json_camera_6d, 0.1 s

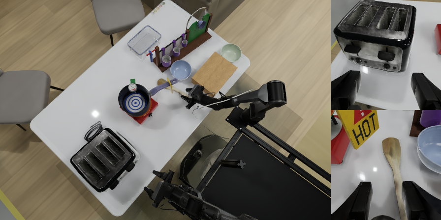R 116 -92 1111, -68 -29 67, 57 -78 25, 32. L -61 315 864, -77 -22 60, 47 -83 31, 60. Camera 1154, 0 -25 -97
{"right": {"position": [0.116, -0.092, 1.111], "rotation": [-0.450, -0.555, -0.700, 0.574, -0.780, 0.249], "gripper": 0.032}, "left": {"position": [-0.061, 0.315, 0.864], "rotation": [-0.426, -0.519, -0.741, 0.473, -0.826, 0.307], "gripper": 0.060}}

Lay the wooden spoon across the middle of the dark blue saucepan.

{"right": {"position": [0.123, -0.089, 1.143], "rotation": [-0.523, -0.531, -0.666, 0.595, -0.787, 0.160], "gripper": 0.033}, "left": {"position": [-0.061, 0.315, 0.864], "rotation": [-0.426, -0.520, -0.741, 0.473, -0.826, 0.307], "gripper": 0.060}}
